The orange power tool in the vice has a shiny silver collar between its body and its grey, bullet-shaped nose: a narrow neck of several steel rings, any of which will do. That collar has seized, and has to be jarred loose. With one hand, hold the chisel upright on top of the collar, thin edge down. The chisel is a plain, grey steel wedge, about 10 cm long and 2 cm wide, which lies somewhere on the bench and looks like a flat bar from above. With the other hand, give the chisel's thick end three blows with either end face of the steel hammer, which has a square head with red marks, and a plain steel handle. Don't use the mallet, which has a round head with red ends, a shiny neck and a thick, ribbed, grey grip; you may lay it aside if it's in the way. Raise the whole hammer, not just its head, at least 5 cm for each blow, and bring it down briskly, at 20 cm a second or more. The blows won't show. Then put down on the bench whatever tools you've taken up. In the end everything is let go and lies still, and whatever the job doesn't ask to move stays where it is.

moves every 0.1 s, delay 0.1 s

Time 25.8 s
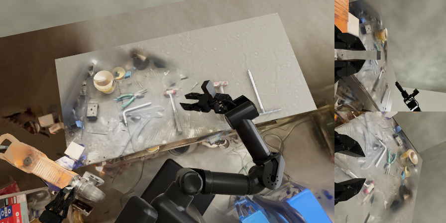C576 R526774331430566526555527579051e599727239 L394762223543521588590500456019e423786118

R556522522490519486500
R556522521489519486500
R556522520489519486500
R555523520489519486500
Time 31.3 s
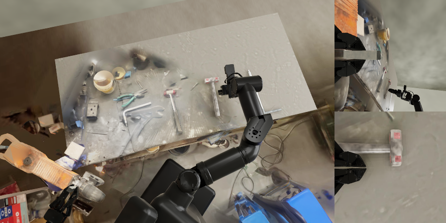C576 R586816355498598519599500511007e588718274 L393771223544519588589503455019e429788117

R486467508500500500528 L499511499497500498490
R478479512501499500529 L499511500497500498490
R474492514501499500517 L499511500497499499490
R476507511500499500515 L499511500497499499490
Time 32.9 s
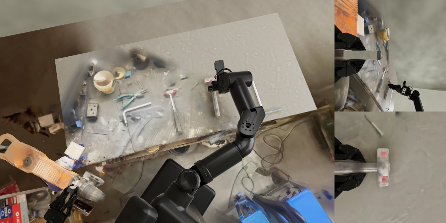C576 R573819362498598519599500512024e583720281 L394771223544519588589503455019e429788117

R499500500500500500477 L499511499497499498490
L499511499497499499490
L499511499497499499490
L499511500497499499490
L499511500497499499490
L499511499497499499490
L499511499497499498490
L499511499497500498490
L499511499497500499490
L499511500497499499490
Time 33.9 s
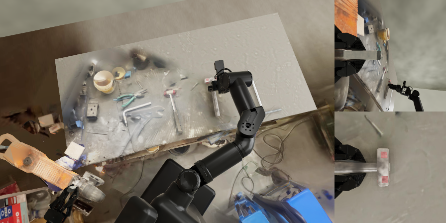C576 R573819362498598519599500512024e583719281 L394771223544519588589503455019e429788117

R498483499 L499511500497499499490
R498466499500499501490 L499511500497499499490
R486450498503492504490 L499511499497499498490
R475444493504486505490 L499511499497499498490
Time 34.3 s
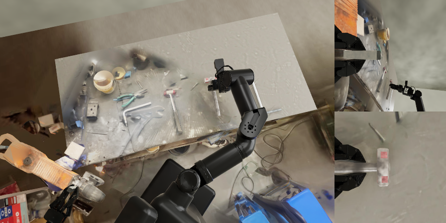C576 R571810360496598518599501515024e584718279 L394771223544519588589503455019e429788117

R460449487505480508490 L499511500497499499490
R454456485506477510490 L499511500497500499490
R452462481505476510490 L499511499497500499490
R452465482506475510490e508483481 L499511499497499499490
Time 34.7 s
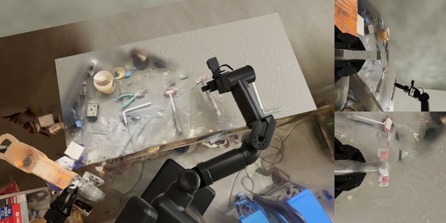C576 R557794354481596520591510540024e588714272 L394771223544519588589503455019e429788117

R451467481506474510490e507482482 L499511500497499499490
R455470478505475508490 L499511500497499499490
R454470480506475509490 L499511499497499498490
R453468481506475510490 L499511499497499498490
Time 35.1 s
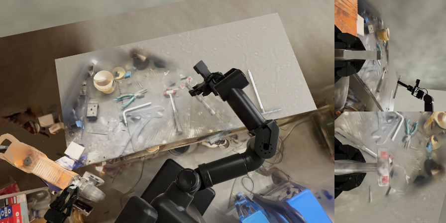C576 R533780344458590513564519575024e591709266 L394771223544519588589503455019e429788117

R453469479506475509490 L499511500497500499490
R452469479506475510490 L499511500497500499490
R450469477507476510490 L499511499497499499490
R449470477509476511490 L499511499497499499490
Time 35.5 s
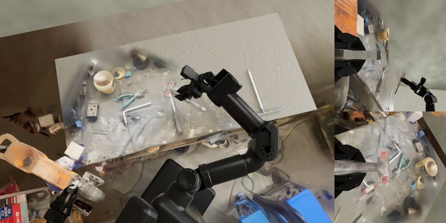C576 R513768335442582501529519594024e591709265 L394771223544519588589503455019e429788117

R447470473510476512490e500516506 L499511499497499499490
R448472472511478512490e499518508 L499511500497499498490
R447472469512478512490 L499511500497499498490
R448473468513479512490 L499511499497500499490
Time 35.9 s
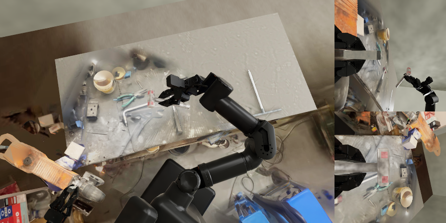C576 R491757323431572490493507600024e591713267 L394771223544519588589503455019e429788117

R448476467513481513490 L499511499497500499490
R449477466514482513490 L499511500497499499490
R450479464515483513490 L499511500497499499490
R449479463515483514490e490514517 L499511499497499498490
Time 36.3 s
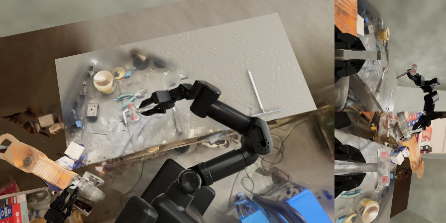C576 R470748308423562483467485593024e589717272 L394771223544519588589503455019e429788117

R450481461515484514490e488514519 L499511499497499498490
R450480460516486515490 L499511499497499499490
R451482458516487516490 L499511500497500499490
R452485457516487516490 L499511500497500499490
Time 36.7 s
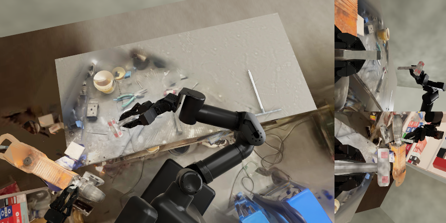C576 R449741292416550478454457578024e583721280 L394771223544519588589503455019e429788117

R452487456517488516490 L498511499497499499490
R452487455517489516490 L498511499497499499490
R454489453517490516490 L499511499497499499490
R454490452517491517490 L499511499497499499490
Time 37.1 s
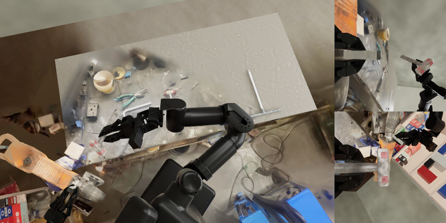C576 R431736277410537475456432559024e574721289 L394771223544519588589503455019e429788117

R455491451516491517490 L498511499497499499490
R455492452516491517490 L498511500497499498490
R454492453517491517490 L499511500497499498490
R454491453517491517490 L499511499497499499490
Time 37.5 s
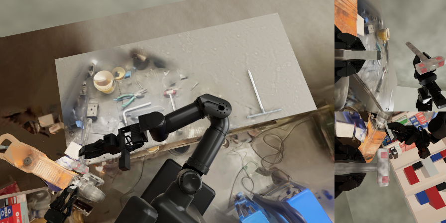C576 R409732255406518471473409530024e551720303 L394771223544519588589503455019e429788117

R456491456516492517490 L499511499497500499490
R458492458515493516490e433493507 L499511499497500499490
R467493468512495513490e447491502 L498511500497499498490
R474491476510496510490 L498511500497499498490
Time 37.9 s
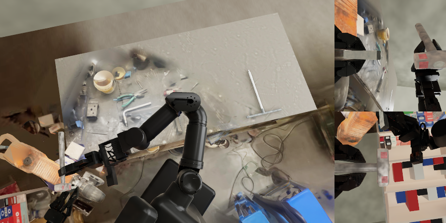C576 R394730239407505463491401509024e527720309 L394771223544519588589503455019e429788117

R485492491505498506490 L499511499497499499490
R494494499501500503490 L499511499497499499490
R498493504500501503490 L498511500497499499490
R499493503 L498511500497500499490
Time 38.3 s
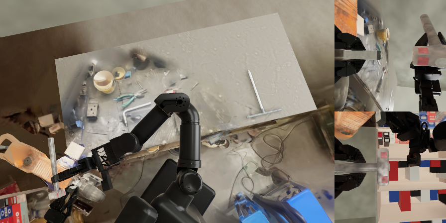C576 R388730232408502460498400501024e517719308 L394771223544519588589503455019e429788117

R499494502 L498511499497500499490
R499494503 L498511499497499499490
R499494503 L498511500497499499490
R499494503 L498511500497499498490
R499494503 L498511499497499498490
R499494503 L498511499497499499490
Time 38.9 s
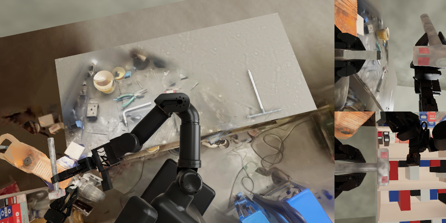C576 R388730232409501460498400501024e517719308 L394771223544519588589503455019e429788117

R499495503 L498511500497499499490
R499496502 L498511500497499499490
R499498501 L498511499497499499490
R499498501 L498511499497499499490
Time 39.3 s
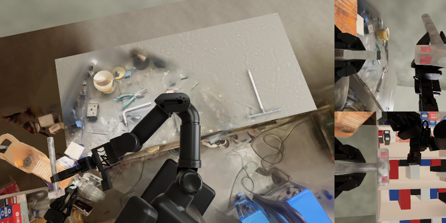C576 R388729233408500460499400501024e517719308 L394771223544519588589503455019e429788117

R499498501 L498511500497499499490
R499498501 L498511500497499499490
R500498500 L498511499497499499490
R500498500 L498511499497499499490
R500498500 L498511500497499499490
R500498500 L498511500497499499490
R500498500 L498511499497499499490
L498511499497499499490
L498511500497499499490
L498511500497499499490
L498511499497499499490
R500550500 L498511499497499499490
R500601500 L498511500497499499490
R501563500499501493490 L498511500497499499490
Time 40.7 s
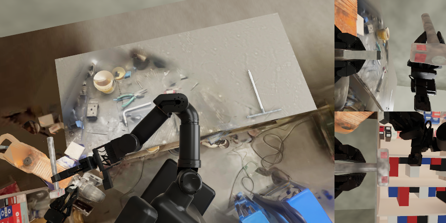C576 R387737233409495460505400499024e516721308 L394771223544519588589503455019e429788117

R502482499499501494490 L498511499497499499490
R502443496500499499475 L498511499497499499490
R500433499501499503477 L498511500497499499490
R500463500501500501477 L498511500497499499490
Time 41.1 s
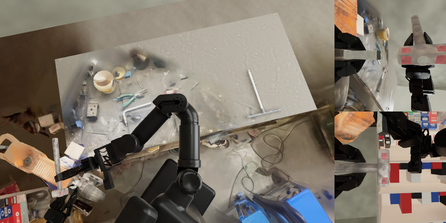C576 R387735233408501461498400501024e516722308 L394771223544519588589503455019e429788117

R500485499501500502477 L498511499497499499490
R500553499 L498511499497499498490
R500605500 L498511500497499498490
R501565500498500493490e492513499 L498511500497499499490
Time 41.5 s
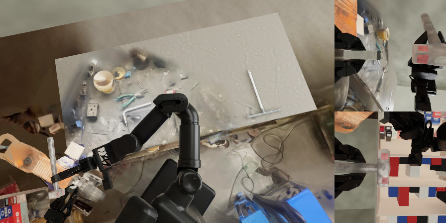C576 R387737233408495460506400499024e516721308 L394771223544519588589503455019e429788117

R502482500499500494490e504482501 L498511499497499499490
R500500500500500500476 L498511499497499499490
R500500500500500500477 L498511500497499499490
R500518502498501491477 L498511500497499499490
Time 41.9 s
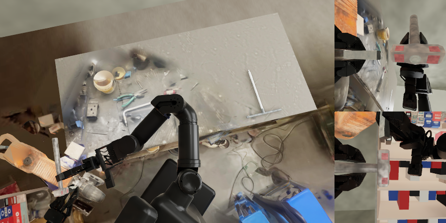C576 R387743234408498461502400500024e515723308 L394771223544519588589503455019e429788117

R501493499500500500477 L498511499497499499490
R501479495500499502490 L498511499497499499490
R502465493501498502490 L498511500497499499490
R501454495501499503490 L498511500497499499490
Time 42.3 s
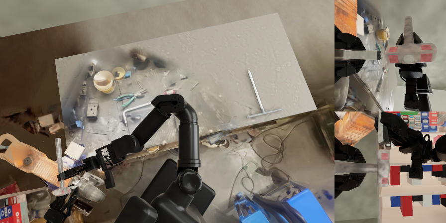C576 R387741233408501461498400501024e515722308 L394771223544519588589503455019e429788117

R501454499 L498511499497499499490
R500473500 L498511499497499499490
R500489500 L498511500497499499490
R500552500 L498511500497499499490
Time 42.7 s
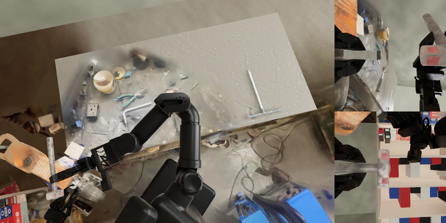C576 R387727233408499460501400500024e517717308 L394771223544519588589503455019e429788117

R500604500 L498511499497499499490
R501564500499500493490 L498511499497499499490
R502483499499500494490 L498511500497499499490
R501440497500499500476 L498511500497499499490
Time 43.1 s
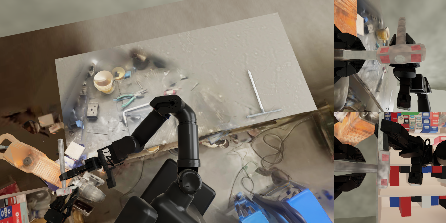C576 R387746233408501460499400501025e514724308 L394771223544519588589503455019e429788117

R500433499501500503477 L498511499497499499490
R500463500501500501477 L498511499497499499490
R500485499501500501477 L498511500497499499490
R500502500 L498511500497499498490
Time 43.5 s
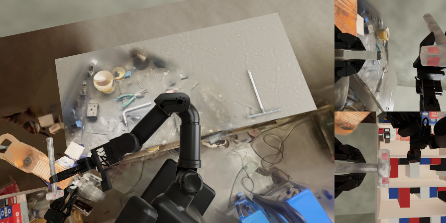C576 R388727232408499460501400500024e517717308 L394771223544519588589503455019e429788117

L498511499497499498490
L498511499497499499490
L498511500497499499490
L498511500497499499490
L498511499497499499490
L498511499497499499490
L498511500497499499490
L498511500497499499490
L498511499497499499490
L498511499497499499490
R507508507499501496490 L498511500497499499490
R515515513498503492490 L498511500497499499490
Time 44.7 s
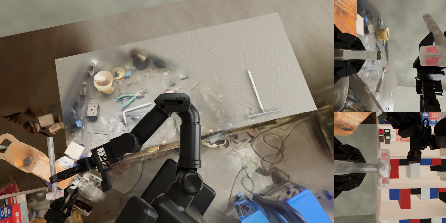C576 R388728233408501460499400500024e518717308 L394771223544519588589503455019e429788117

R522522522497506488490 L498511499497499499490
R527526525496507485490 L498511499497499499490
R530528528496508483490 L501495502496501500490
R531528528496508483490 L503480504496502501490
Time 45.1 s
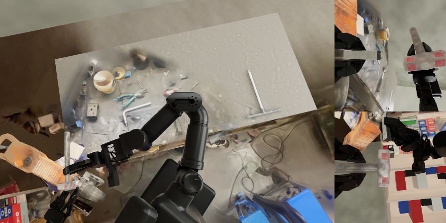C576 R397738241407518468479402506024e530717308 L394771223544519588589502455019e428787117

R531527528496508484490 L516479518498511508490
R530528528496508484490 L526486531498520514490
R530528528496508484490 L531499536497523516490
R530529528496508483490 L529504536497522517490
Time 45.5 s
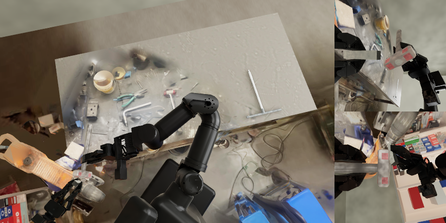C576 R410751253412540476456412515024e544718306 L402766231557529577578509439019e416783124

R531529528496509483490 L530508536497522516490
R530528528496509484490 L529509537498523516490
R531528527495508483490 L527510536498522517490e471474544
R531529527495508483490 L525511536498520518490e473470543
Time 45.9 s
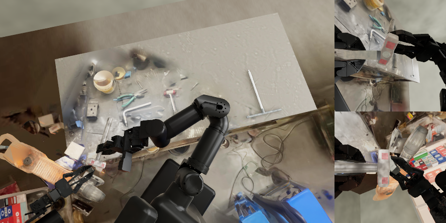C576 R423764264423561483437427527024e554720302 L414771245569547554551521417019e404776139

R530528529496508484490 L518513533498518521490
R531529528496508483490 L516514531499518522490
R531530528496509482490 L512514530500516522490
R531530527495508482490 L509516528500514523490e488468534
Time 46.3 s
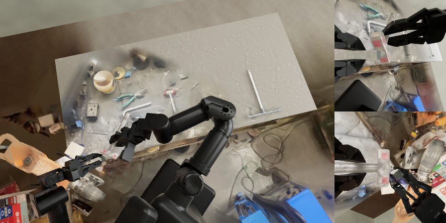C576 R437776276439578488424447538024e559721300 L421778258564568535520530407019e397766156

R531531527495508483490 L504518525501512525490e487467525
R532532528495509483490 L496519522502510527490
R533533526495508482490 L494519519503508526490
R532533526495508482490 L493520517504507526490
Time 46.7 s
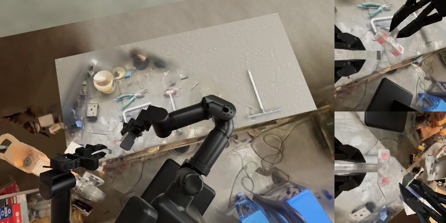C576 R450789287459591488419470550024e560721300 L422787268540587528493534406019e394756167

R530535524496508483490 L492520516505507526490e495482508
R530537523496507483490 L492520515505507525490e495482508
R526538516496505486490 L488526513504506526490
R520537513496505489490 L489531514505506526490
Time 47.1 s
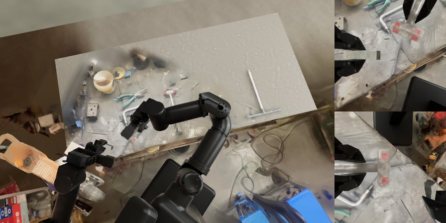C576 R461802298480597487420491560024e557722301 L417796275508594533472534410019e393751171

R513532505497503493490 L496535510503505519490
R507527501498501497490 L499537505501503512490
R504521497 L500532502500501505490
R504518497 L501527499
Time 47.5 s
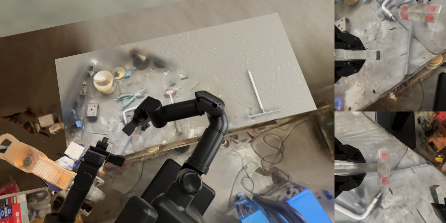C576 R465813301486598486422498563024e553723303 L415809279487592537459529413019e395753174

R503514497 L499518499
R503511497 L500514498
R503507497 L500508499
R503504497 L499504500
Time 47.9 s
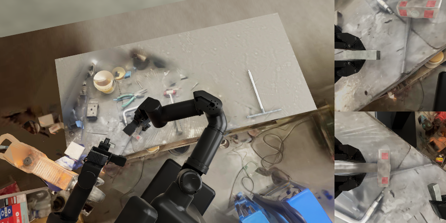C576 R465818301486598485422499563024e552724303 L415816279487592537459529413019e396755173

R502502497
R502502497
R502502497
R502502498
R502502497
R502502497
R502502497
R502502497
R502502497
R502501498
R502501498
R502501498
R501501498
R501501498
R502501499
R502501499
R501501499
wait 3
R501500499500500499518 L500499500500500500518
R502500499500500499518 L500499499500500500518
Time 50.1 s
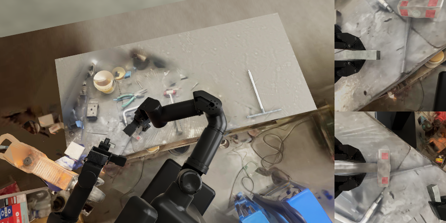C576 R465818300487598485422499563024e552724303 L415817279486592537459529413020e397755173

R501499500500500500516 L501498499500500500515
R501498501500500500507 L501498498500500500506
R501485502 L500486496
R501473503 L500475494
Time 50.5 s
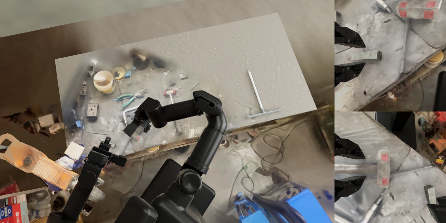C576 R466817300488598484422501563040e553724303 L416816278486592537459528413035e396755173

R500464506 L501464495
R500460506 L501461494
R499466506 L500466495
R498473505 L499474496
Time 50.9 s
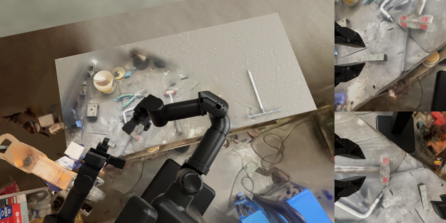C576 R467804301488598484422501563041e556722302 L417802276487592536459528413035e394751172

R500486503 L499487497
R499494503 L499495499
hold
hold
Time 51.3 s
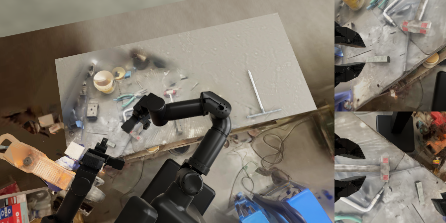C576 R467799301488598484422500563041e557722301 L417798275486592537459529413035e393749172

hold
hold
hold
hold
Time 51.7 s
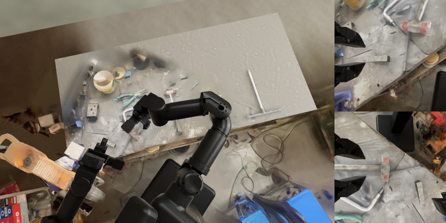C576 R467799302487598484422500563041e557722301 L416797275486592537459529413035e393749172

hold
hold
hold
hold
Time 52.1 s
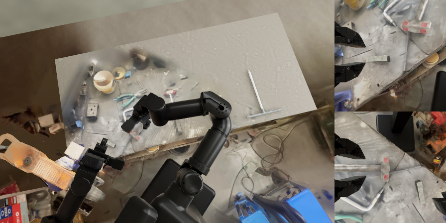C576 R467799302487598485422500563041e557722301 L416797275486592537459529413035e393749172

hold
hold
hold
hold
